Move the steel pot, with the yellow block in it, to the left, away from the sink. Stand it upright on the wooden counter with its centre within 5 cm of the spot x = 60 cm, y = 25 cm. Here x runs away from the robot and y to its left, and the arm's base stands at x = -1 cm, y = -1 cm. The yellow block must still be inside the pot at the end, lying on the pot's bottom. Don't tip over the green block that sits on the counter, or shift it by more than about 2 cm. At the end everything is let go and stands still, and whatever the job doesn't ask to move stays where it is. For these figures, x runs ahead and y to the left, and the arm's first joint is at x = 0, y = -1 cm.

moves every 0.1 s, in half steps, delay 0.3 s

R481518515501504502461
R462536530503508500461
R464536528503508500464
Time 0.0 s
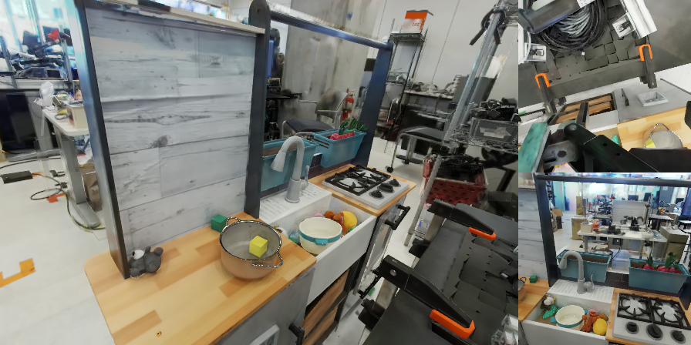C523 R569495318510599489413503452088e649389254

R453546534502510499474
R444550542502512499484
R434554552503512500494
R445544543502510499500
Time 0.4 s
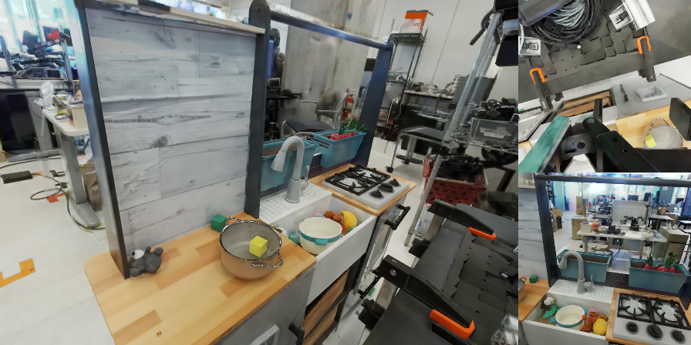C523 R566499321508599490412502453060e646388257

R445548543502512499500
R442552546502512499500
R437558552504514499500
R448548544503512498500
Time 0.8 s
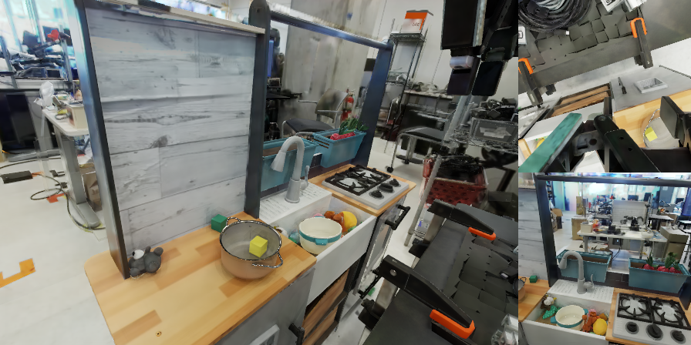C523 R559506326507599490410502457049e637386265

R446552545503512498500
R443556547503512500500
R438564551506512501500
R452552543503510500500
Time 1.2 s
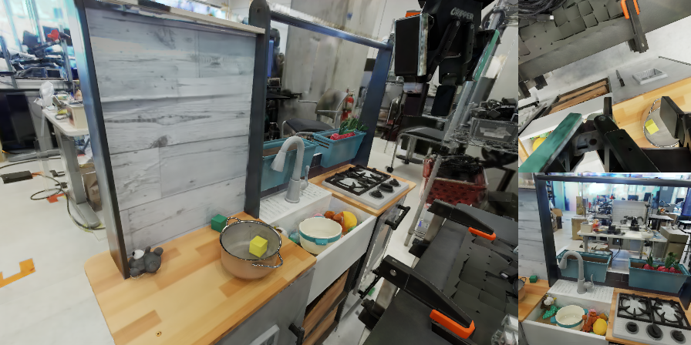C523 R552514331506599491408502462049e627385274

R449558542503510500500
R446560545503512500500
R441568548504514499500
R451556538504512499500
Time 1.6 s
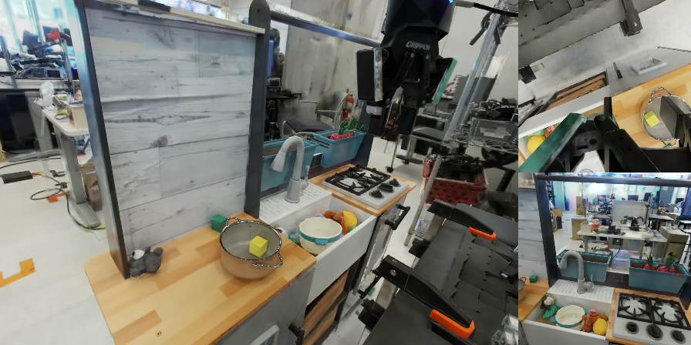C523 R545522336504600492406502466049e619387284

R450562539503512500500
R448566541504512502500
R445572546504512502500
R454558539503510500500
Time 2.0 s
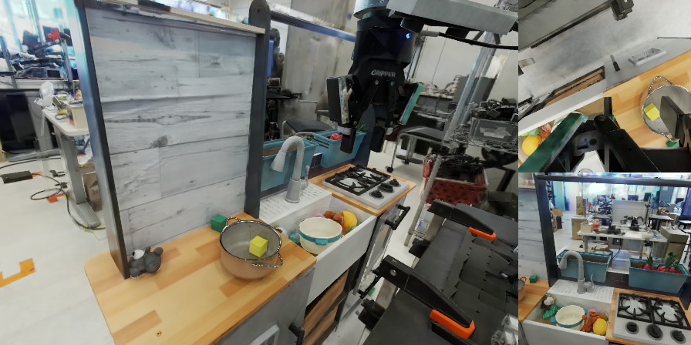C523 R539530341504600494404502471049e610390293

R455564540503512500500
R455570543506512501500
R451578548506514501500
R460564536506510501500
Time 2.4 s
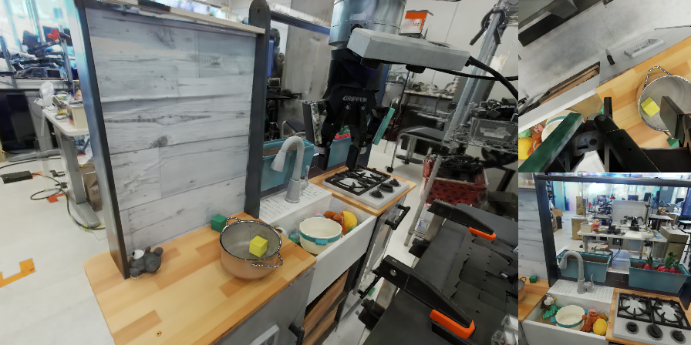C523 R533539345503600494403501475049e603395301

R459568535506510501500
R457572536506512501500
R457576539506512501500
R462566535506510501500
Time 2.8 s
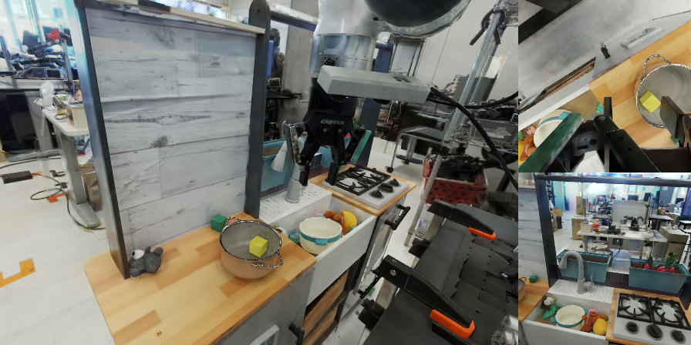C523 R528549350502600496402501480049e596402308

R466562532506510501500
R469554529506510501500
R474548528506508501500
R477540526506508501500
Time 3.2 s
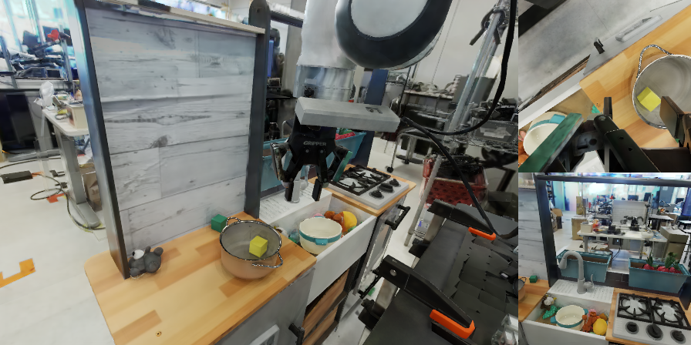C523 R523559353501600497401500485049e589409313

R480534523504506499500
R483528521504506499500
R484522518504504499500
R485520517506504501500
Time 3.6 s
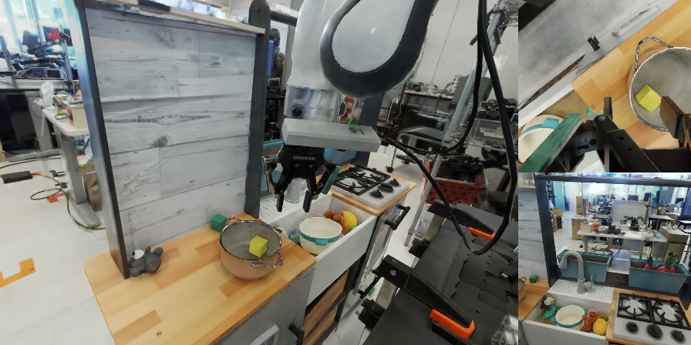C523 R520566355500600497401500488049e585414316

R486520518506504501500
R488520517506504501500
R490516516504504499500
R491510515
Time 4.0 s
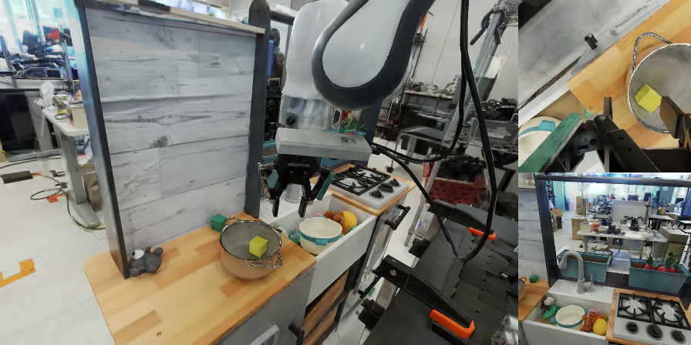C523 R519570356500600497401500490049e583418317

R493504513
R494500512
R496500511
R496500508
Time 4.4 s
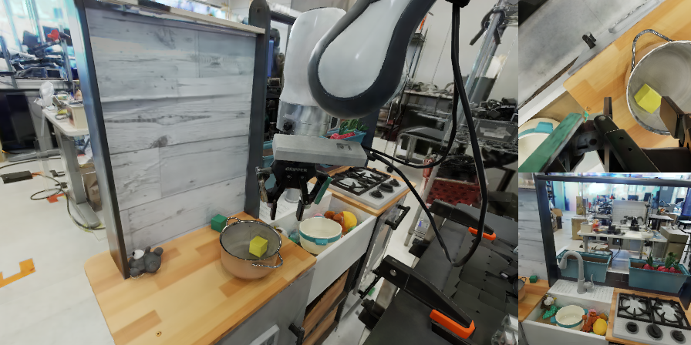C523 R518572357500600498400500491049e582419317

R498500504
hold
hold
hold
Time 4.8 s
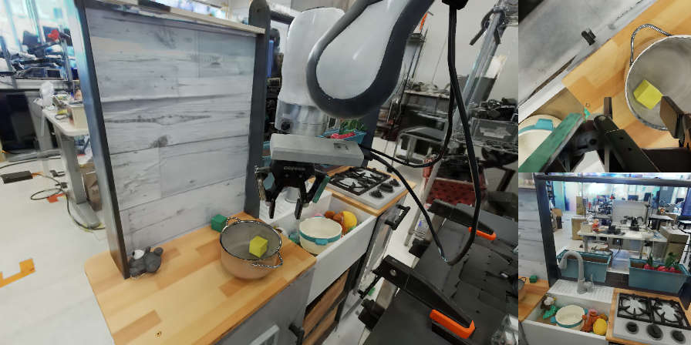C523 R517572358500600499400500492049e581420317

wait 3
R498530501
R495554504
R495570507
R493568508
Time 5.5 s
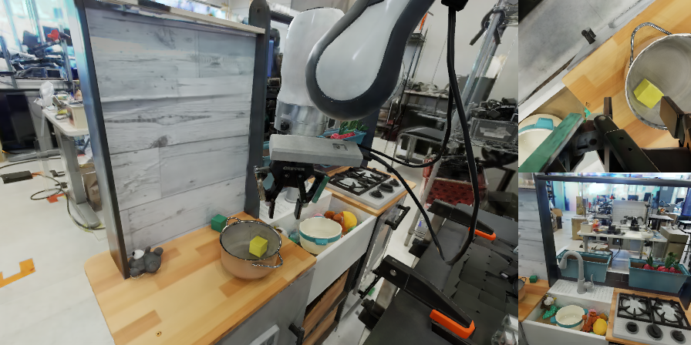C523 R517572358500600500400500492049e580420317

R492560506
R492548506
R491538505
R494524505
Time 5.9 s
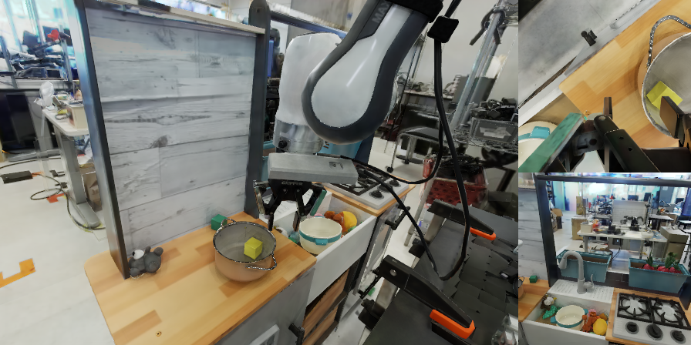C523 R518580358501600499400501492049e578426319

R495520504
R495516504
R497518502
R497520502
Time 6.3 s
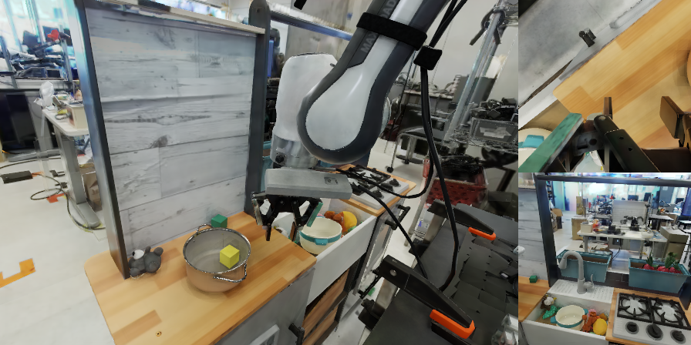C523 R517586358501600499400500492049e576431321

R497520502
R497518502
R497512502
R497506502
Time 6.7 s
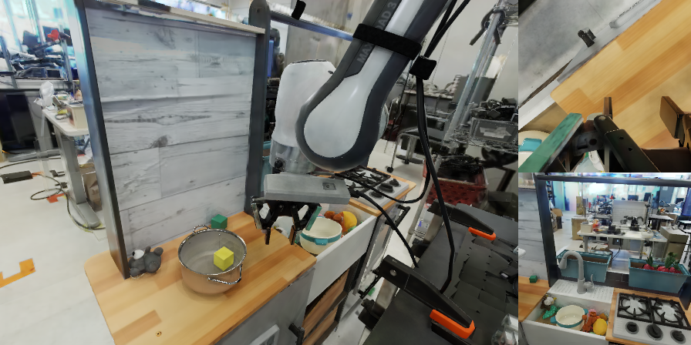C523 R517589359501600499400500492049e575433321

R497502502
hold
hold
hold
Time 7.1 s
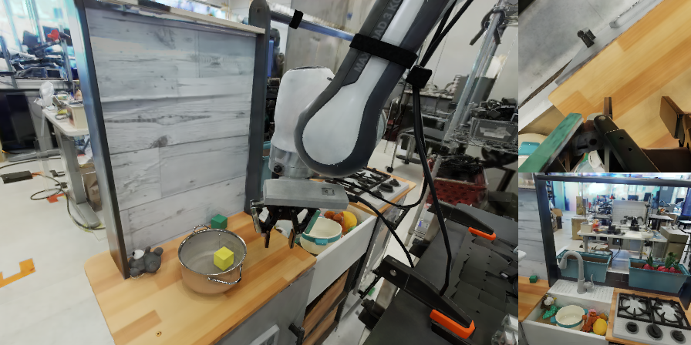C523 R517591359500600499400500492049e574434322

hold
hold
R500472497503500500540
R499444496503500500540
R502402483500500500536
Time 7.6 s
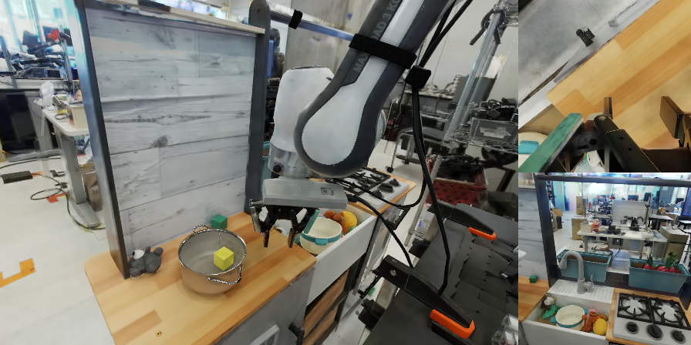C523 R517590359500600500400500492049e574434322

R505366471499500498526
R515346445498502497517
R520340421496502495508
R524380427495502497500
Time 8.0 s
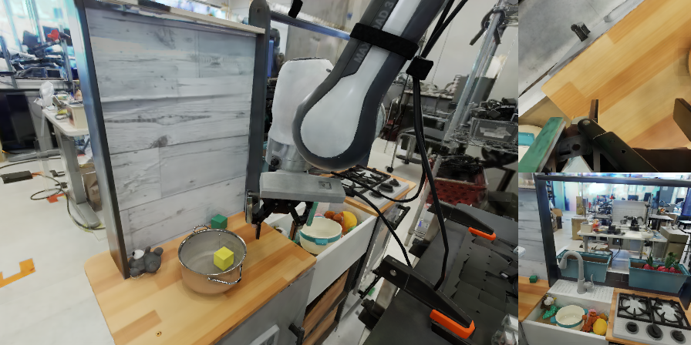C523 R514586360499600502400499491076e575431320

R530424441493502495500
R532462460493502495500
R530484474495504497500
R524490479495504497500
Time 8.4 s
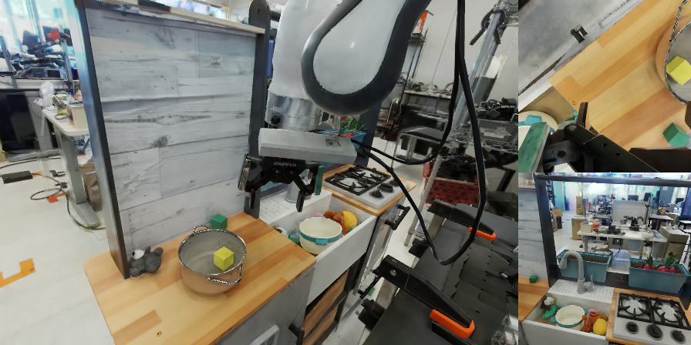C523 R512567354498600503400499490089e579418313

R519488482495502497500
R515486486
R510484490
R504488492
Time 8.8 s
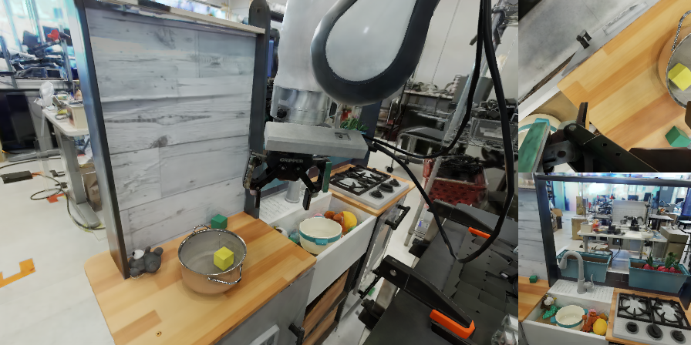C523 R515565352500600502400500491089e581414311

R501494494
hold
hold
R498504501
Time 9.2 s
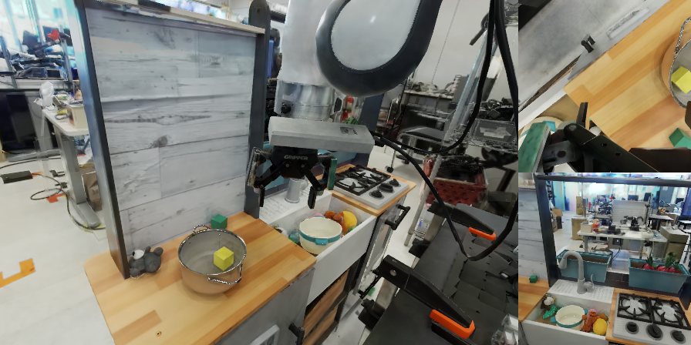C523 R516563350501600501400501492089e582413310

R497504502
R497504502
R497504502
R497504502
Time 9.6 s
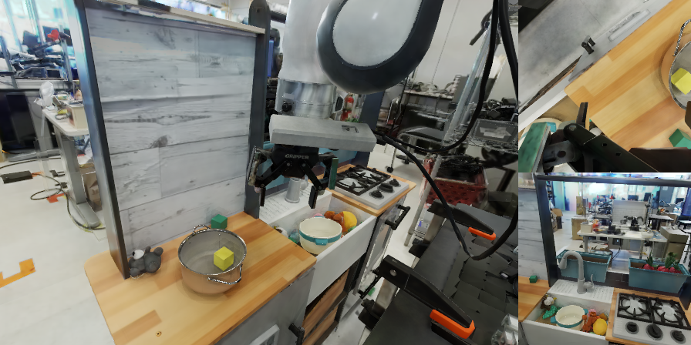C523 R516563350501600500400501492089e583412310

R497504502
R497504502
R497504502
R497504502
R497504502
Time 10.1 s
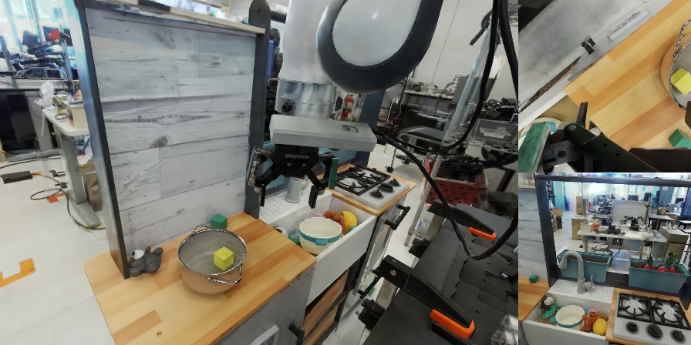C523 R516563350501600500400501491089e583412310

R497504502
R497504502
R497502502
hold
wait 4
